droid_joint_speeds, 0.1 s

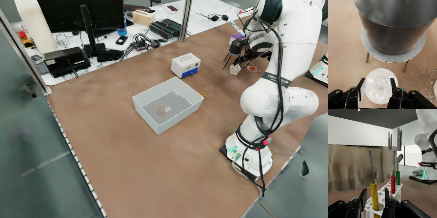R joints -13 53 41 -113 41 95 -143, 256 -124 159, -84 54 4, 54 84 1, 36. L joints -39 30 -16 -116 68 152 -98, 414 10 85, 49 -11 -87, -22 -97 0, 48. Camera -57 1133 788, 48 -45 -76, -62 -78 7

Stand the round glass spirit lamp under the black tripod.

[0.00, 0.00, 0.00, 0.00, 0.00, 0.00, 0.00, 0.59, 0.03, -0.23, -0.09, -0.17, -0.15, -0.04, 0.10, 0.46]
